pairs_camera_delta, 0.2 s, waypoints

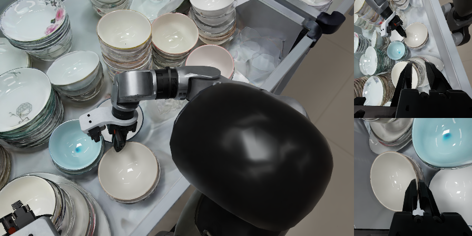R -141 71 698, -24 76 61, -37 -65 67, 3. L -200 175 474, 28 -13 95, 52 85 -4, 25. Camera 759, 0 -42 -91

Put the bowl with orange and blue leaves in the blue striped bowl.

R: position x=+1 y=+1 z=+0 rotation rx=-0.2 ry=+0.1 rz=-0.1 grip=+23 | L: position x=+0 y=+0 z=+0 rotation rx=+0.0 ry=+0.0 rz=+0.1 grip=+1
